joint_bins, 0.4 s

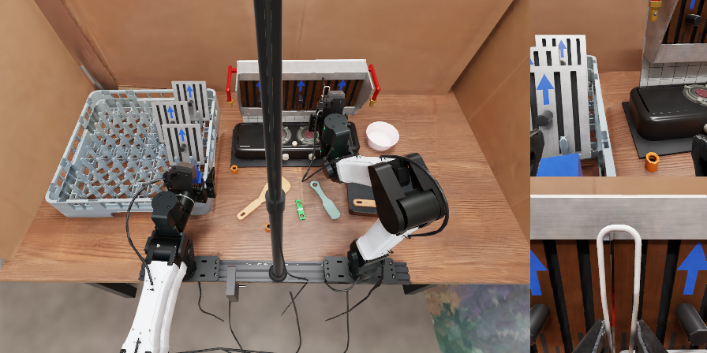R joints 19 90 38 48 19 2, 448 -158 253, 100 -1 -2, -1 -100 0, 15. L joints -4 2 1 -4 6 0, 242 214 194, 98 -19 -8, -18 -98 2, 88. Camera -196 12 880, 52 1 -86, 1 -100 -1

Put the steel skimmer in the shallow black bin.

127 128 128 128 127 128 0 128 128 128 128 128 128 255
